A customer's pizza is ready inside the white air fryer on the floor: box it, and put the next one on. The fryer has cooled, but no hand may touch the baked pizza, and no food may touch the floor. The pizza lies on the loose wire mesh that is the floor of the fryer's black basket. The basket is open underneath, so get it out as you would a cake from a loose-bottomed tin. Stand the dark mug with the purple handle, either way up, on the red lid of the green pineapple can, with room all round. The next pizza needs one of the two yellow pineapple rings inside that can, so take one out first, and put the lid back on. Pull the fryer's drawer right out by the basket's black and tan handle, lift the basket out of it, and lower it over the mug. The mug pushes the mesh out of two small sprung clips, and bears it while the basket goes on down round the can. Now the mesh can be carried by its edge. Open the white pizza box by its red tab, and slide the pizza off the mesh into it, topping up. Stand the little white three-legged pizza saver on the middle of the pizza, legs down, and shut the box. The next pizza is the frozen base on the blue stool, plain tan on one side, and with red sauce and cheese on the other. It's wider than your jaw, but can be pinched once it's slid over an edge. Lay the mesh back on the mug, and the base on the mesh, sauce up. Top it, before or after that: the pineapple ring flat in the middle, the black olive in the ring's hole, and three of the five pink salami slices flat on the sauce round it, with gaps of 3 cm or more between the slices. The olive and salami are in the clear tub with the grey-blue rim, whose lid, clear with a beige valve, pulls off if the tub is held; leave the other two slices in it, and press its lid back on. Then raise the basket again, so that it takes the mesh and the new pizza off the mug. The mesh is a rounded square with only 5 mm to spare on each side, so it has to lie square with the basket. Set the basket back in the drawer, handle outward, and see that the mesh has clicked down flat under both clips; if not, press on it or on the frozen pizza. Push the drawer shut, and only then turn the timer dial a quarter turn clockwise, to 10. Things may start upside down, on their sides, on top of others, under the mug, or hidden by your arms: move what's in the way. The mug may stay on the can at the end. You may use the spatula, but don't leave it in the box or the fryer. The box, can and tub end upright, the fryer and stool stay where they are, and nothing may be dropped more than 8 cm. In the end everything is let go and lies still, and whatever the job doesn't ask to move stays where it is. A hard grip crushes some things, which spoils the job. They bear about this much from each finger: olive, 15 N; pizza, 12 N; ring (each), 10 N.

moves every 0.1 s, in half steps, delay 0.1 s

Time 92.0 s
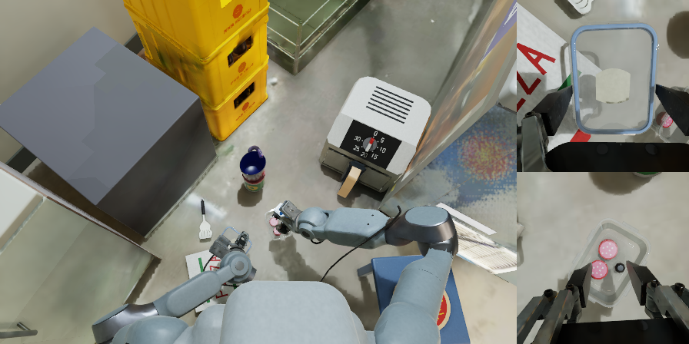C568 R512843338473593523560498580043e601715299 L471842317492591541555469578091e404750237

R497542518501482498500
R507532517501492498500
R494534510499490498500
R491534505499492498500
R495530504
